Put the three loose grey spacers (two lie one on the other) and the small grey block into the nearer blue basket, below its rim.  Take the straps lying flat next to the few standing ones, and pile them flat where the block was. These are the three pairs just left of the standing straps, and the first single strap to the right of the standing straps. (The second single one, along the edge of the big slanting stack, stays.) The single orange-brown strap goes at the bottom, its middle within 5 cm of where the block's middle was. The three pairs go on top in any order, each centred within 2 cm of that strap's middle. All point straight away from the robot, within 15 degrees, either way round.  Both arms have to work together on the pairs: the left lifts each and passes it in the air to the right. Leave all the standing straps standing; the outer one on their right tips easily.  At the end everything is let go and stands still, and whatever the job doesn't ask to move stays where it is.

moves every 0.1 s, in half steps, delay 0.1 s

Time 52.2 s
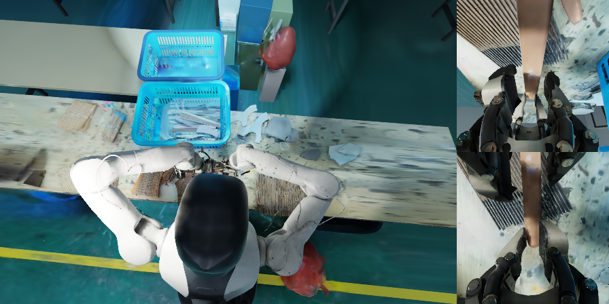C570 R486750314448585500495497600016e588685281 L470748315525597501490501600034e394642282

L431470493
R536508502500492500490 L425476493500482494540
R573514505500486500490 L435488494497466488540e436500438
R573516511500478500490 L437500488493460486539e442506438
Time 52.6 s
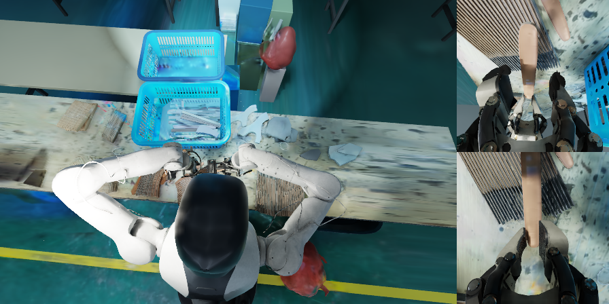C570 R491750314448586498490496599016e590685280 L458745314528596503482502598056e383643273

R555516510498470500490 L435502490495458488520
R541516509498466500490 L437504488495456486508
R535516512500462500490 L441504488495458486500
R531514512500460500490 L445506486495458486500e443538426
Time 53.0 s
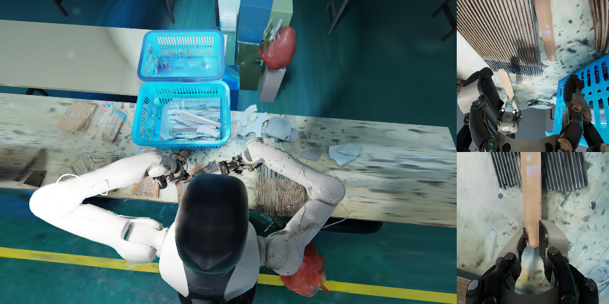C570 R502753315450585485465496594016e592685277 L444745312534593509454509588085e369648260

R535514512500460498490 L447508486495458486500e453536423
R557516514502452494490e379328520 L437520480493458482500
R577516519501444492490e395384519 L428530473491460479500
R587516518501438490490e415432522 L430538469490460477500
